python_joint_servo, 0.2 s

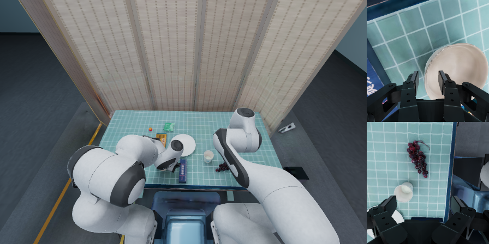R joints 1 -41 1 -154 0 112 46, 326 -243 296, -2 0 -100, -100 -1 2, 85. L joints -11 -1 -14 -160 30 155 103, 339 104 65, 8 20 -98, 34 92 21, 32. Camera -74 3 1061, 62 1 -78, 1 -100 0
right.servo_j([0.011, -0.709, 0.015, -2.688, 0.007, 1.962, 0.796])
right.gripper.move(0.085)
left.servo_j([-0.193, -0.014, -0.252, -2.787, 0.516, 2.709, 1.791])
left.gripper.move(0.032)

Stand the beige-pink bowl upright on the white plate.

left.servo_j([-0.186, 0.048, -0.247, -2.754, 0.565, 2.721, 1.754])
left.gripper.move(0.000)
